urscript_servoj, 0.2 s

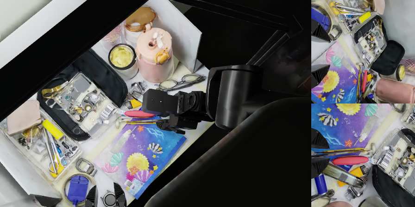R joints 12 -26 32 -114 0 61 14, 272 -116 51, 30 29 -91, 68 -73 0, 16. L joints 2 56 -72 -107 34 -6 30, 230 111 95, 65 -44 -62, -56 -83 0, 41. Camera 144 26 1007, 17 -16 -97, -68 -74 0
servoj([0.2042, -0.4477, 0.5533, -1.9891, -0.0086, 1.0656, 0.2413]) # right
rq_move(211) # right
servoj([0.0306, 0.9725, -1.2528, -1.8646, 0.5891, -0.0981, 0.5315]) # left
rq_move(143) # left

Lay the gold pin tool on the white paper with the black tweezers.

servoj([0.1439, -0.4429, 0.6004, -1.9540, 0.0011, 1.0691, 0.2671]) # right
rq_move(213) # right
rq_move(142) # left
